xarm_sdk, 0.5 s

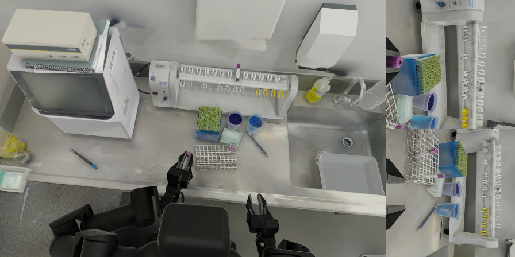R 257 -224 115, 95 16 -27, 17 -99 0, 29. L 389 47 146, 94 -23 -23, -23 -97 2, 14. Camera 62 6 1159, 41 3 -91, 9 -100 1
right.set_servo_cartesian([257.0, -223.6, 114.9, -179.1, -74.1, 8.7])
right.set_gripper_position(234)
left.set_servo_cartesian([389.1, 47.3, 145.9, 174.1, -76.6, -7.8])
left.set_gripper_position(111)

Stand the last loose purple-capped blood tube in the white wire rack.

right.set_servo_cartesian([257.0, -223.5, 114.7, -178.9, -74.1, 8.5])
right.set_gripper_position(240)
left.set_servo_cartesian([393.3, 6.2, 137.2, 175.1, -81.9, -12.9])
left.set_gripper_position(0)
